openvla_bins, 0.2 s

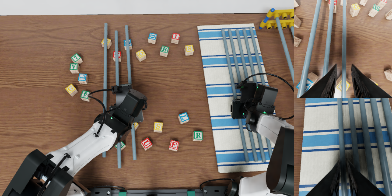R 344 21 957, -3 -22 98, 100 -3 2, 18. L -62 29 892, 5 -26 97, 99 -13 -9, 31. Camera 925, 0 -35 -94

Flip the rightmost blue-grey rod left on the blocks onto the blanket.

130 119 116 139 131 127 44 128 128 128 128 128 128 80
